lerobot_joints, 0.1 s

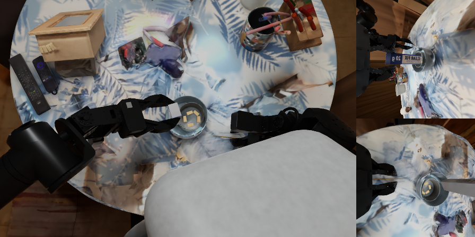R joints -6 -53 46 -138 7 64 47, 257 -129 42, 7 37 -93, 99 -16 1, 19. L joints 0 64 -25 -138 -143 -34 24, 314 54 185, 23 -78 -58, 96 27 0, 38. Camera 147 53 870, 21 -1 -98, -6 -100 0
{"right_j1.pos": -6.5, "right_j2.pos": -52.8, "right_j3.pos": 45.5, "right_j4.pos": -137.7, "right_j5.pos": 7.1, "right_j6.pos": 63.9, "right_j7.pos": 47.4, "right_grip.pos": 20, "left_j1.pos": -0.1, "left_j2.pos": 64.0, "left_j3.pos": -25.2, "left_j4.pos": -138.2, "left_j5.pos": -142.6, "left_j6.pos": -34.0, "left_j7.pos": 24.4, "left_grip.pos": 41}

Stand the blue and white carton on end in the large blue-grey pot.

{"right_j1.pos": -6.9, "right_j2.pos": -50.3, "right_j3.pos": 47.9, "right_j4.pos": -133.0, "right_j5.pos": 8.3, "right_j6.pos": 61.4, "right_j7.pos": 46.1, "right_grip.pos": 23, "left_j1.pos": 0.7, "left_j2.pos": 63.3, "left_j3.pos": -27.2, "left_j4.pos": -135.2, "left_j5.pos": -145.4, "left_j6.pos": -30.8, "left_j7.pos": 25.3, "left_grip.pos": 25}
